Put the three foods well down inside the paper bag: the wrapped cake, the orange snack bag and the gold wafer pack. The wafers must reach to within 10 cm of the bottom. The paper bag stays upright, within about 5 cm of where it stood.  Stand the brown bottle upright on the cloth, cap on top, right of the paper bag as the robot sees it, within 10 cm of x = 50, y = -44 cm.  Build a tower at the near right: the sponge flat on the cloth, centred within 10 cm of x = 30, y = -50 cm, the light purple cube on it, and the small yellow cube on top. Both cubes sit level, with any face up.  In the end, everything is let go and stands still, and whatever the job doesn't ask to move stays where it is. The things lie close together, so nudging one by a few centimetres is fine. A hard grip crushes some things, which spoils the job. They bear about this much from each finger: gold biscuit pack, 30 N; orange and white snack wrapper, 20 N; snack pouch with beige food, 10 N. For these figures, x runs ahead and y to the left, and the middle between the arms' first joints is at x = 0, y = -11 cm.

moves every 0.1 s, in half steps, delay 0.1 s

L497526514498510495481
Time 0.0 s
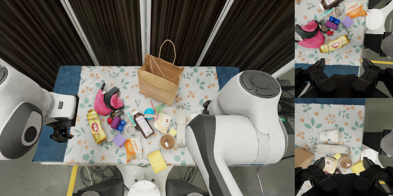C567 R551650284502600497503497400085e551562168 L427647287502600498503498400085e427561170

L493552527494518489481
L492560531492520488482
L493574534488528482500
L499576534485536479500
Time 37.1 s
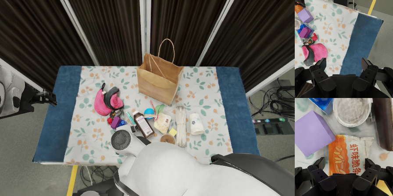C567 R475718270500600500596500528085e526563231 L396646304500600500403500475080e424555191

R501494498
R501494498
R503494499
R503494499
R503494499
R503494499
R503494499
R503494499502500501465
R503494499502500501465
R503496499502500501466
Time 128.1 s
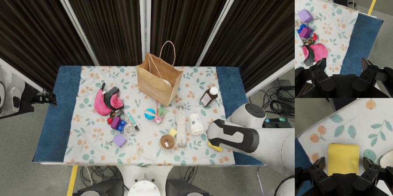C567 R587716279494598480413505549085e568560229 L396646304500600500403500475080e424555191

R499500493
R500498496
hold
hold
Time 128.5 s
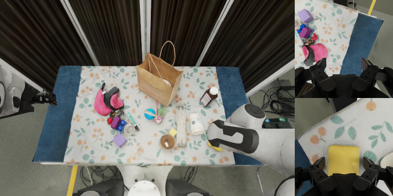C567 R586717278494598480413505549085e567560229 L396646304500600500403500475080e424555191

hold
hold
hold
hold
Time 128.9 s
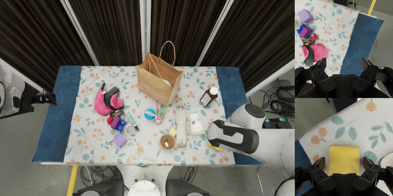C567 R586716278494598479413505549085e567559228 L396646304500600500403500475080e424555191

hold
R499456502
R499412502
R461388506502490501500
R423380509504480502500
R399396508504464502500
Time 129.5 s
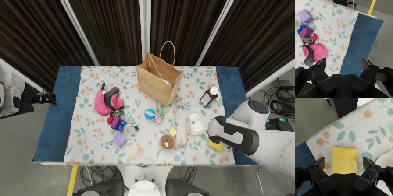C567 R585707278495597477412507548085e560557222 L396646304500600500403500475080e424555191

R392418499504454502500
R405440495503448503500
R420454495502446505500
R428462496501446507500
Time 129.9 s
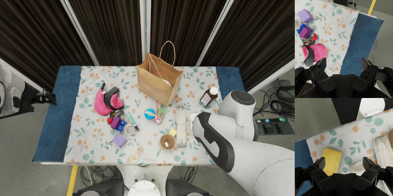C567 R571694279503597476404509526085e545554208 L396646304500600500403500475080e424555191

R431464500501446509500
R426466502501446509500
R423466503501446509500
R421468502501446509500
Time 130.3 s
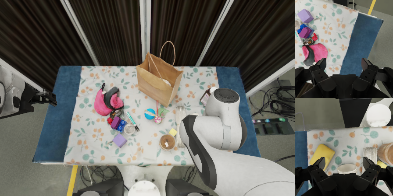C567 R561688278510597476400510498085e540555200 L396646304500600500403500475080e424555191

R419468503499444508500
R417472503499444508500
R414474504499444508500
R412478505498444510500
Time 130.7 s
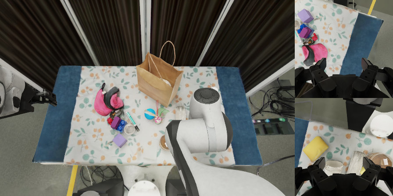C567 R551684278517596479405510471085e538556193 L396646304500600500403500475080e424555191

R411480507498444510500
R408484508496444509500
R408486508496444509500
R408490508496444509500
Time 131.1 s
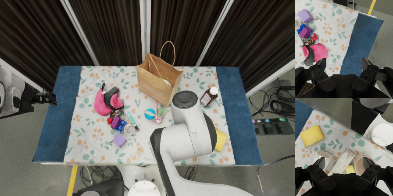C567 R540681278522596483417510445085e538556188 L396646304500600500403500475080e424555191

R408492508494444508500
R408494508494442508500
R407496510494442508500
R407500511492442508500
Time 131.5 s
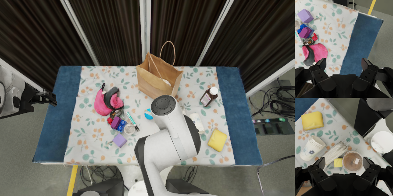C567 R528680278526596489435509424085e538557187 L396646304500600500403500475080e424555191

R409504512492442508500
R408508514492440508500
R405514515493440506500
R402520518491440505500
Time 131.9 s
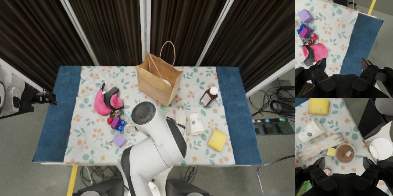C567 R518678278529596495459508409085e538557185 L396646304500600500403500475080e424555191

R400526517491440507500
R397532518488440508500
R398536516488440508500
R398540516486440507500
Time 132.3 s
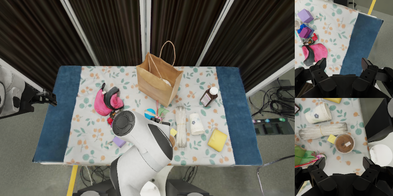C567 R507679278530595504487508401085e538556188 L396646304500600500403500475080e424555191

R397542514486440507500
R396546511486440507500
R396548511486442507500
R397550509486442507500
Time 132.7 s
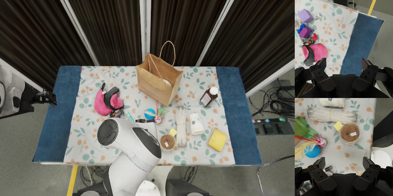C567 R496682279530595511516507401085e538555195 L396646304500600500403500475080e424555191

R397554509484442507500
R397556508484442508500
R396560505484442508500
R390564505484442508500
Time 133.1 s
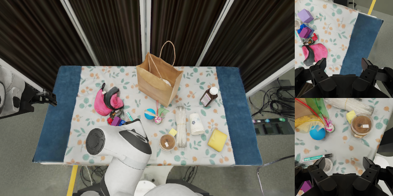C567 R486687280528594518543505410085e537555204 L396646304500600500403500475080e424555191

R388566504482446508500
R402558501482458508500
R409556501481472509500
R417550503484480508500
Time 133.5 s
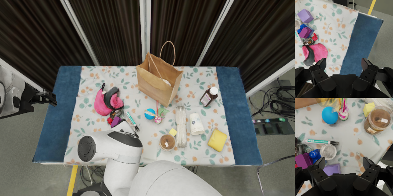C567 R475692281524594523564502423085e536557217 L396646304500600500403500475080e424555191

R425546504485486509500
R432544502488490508500
R443540502489494506500
R450538501490496504500
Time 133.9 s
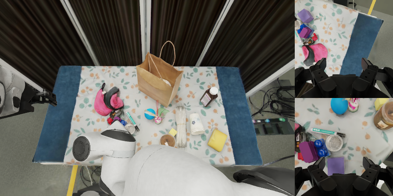C567 R468696281521595523570502429085e534559226 L396646304500600500403500475080e424555191

R455536503490498504500
R458534502490498504500
R460534503490498504500
R462534504490498504500
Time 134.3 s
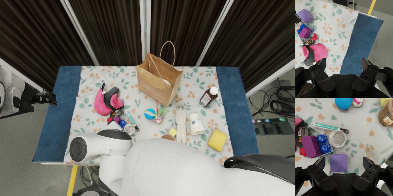C567 R464698281519595523572502431085e533561230 L396646304500600500403500475080e424555191

R466532503490498503500
R471528503490500503500
R474526505490500503500
R477524503490500503500
